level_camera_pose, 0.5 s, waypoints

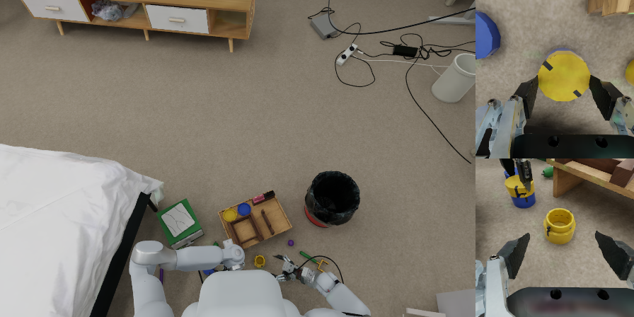R 144 1493 243, -79 50 36, 42 0 91, 84. L -39 1511 227, -1 100 -1, 95 1 32, 62. Camera 1562, -1 87 50, 100 1 0
R536873311421550536542500591084 L490878307499600499595501532062

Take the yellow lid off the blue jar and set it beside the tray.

R532848315437555555556483581084 L496856310505600502593495537021
